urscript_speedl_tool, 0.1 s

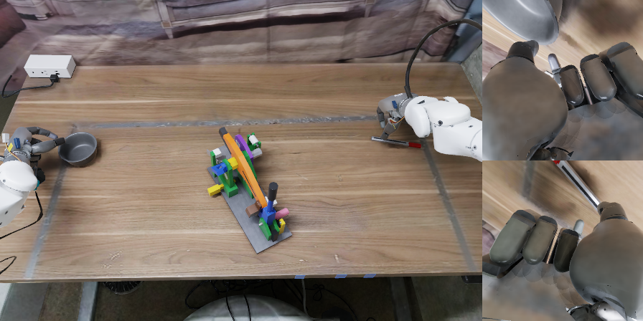R 404 833 676, 17 98 -3, -21 1 -98, 28, tips -42 -143 236, -41 -183 236, -14 -141 137, 7 -140 130, 21 -146 122. L -499 818 637, 43 75 51, -87 20 44, 20, tips -57 155 217, -58 184 218, -25 149 131, -6 151 126, 10 156 118. Camera 877, 0 82 57, 100 0 0

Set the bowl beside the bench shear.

speedl(in_tool([0.000, 0.000, 0.000, 0.00, 0.00, 0.00]), a=5) # right
rq_move(182) # right
set_thumb([0.000, 0.000, 0.000]) # right
set_index([0.000, 0.000, 0.000]) # right
set_middle([0.000, 0.000, 0.000]) # right
set_ring([0.000, 0.000, 0.000]) # right
set_little([0.000, 0.000, 0.000]) # right
speedl(in_tool([0.005, 0.012, 0.026, 0.00, 0.00, 0.00]), a=5) # left
rq_move(201) # left
set_thumb([0.000, 0.000, 0.000]) # left
set_index([0.000, 0.000, 0.000]) # left
set_middle([0.000, 0.000, 0.000]) # left
set_ring([0.000, 0.000, 0.000]) # left
set_little([0.000, 0.000, 0.000]) # left
